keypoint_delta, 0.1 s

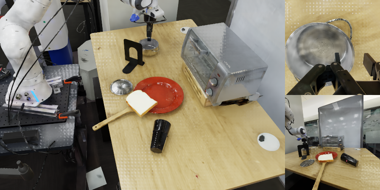R 37 837 1287, -1 100 0, 12 1 99, 45. Camera 902, -1 73 69, 100 1 0

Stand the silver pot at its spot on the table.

R502514501501501497502500506
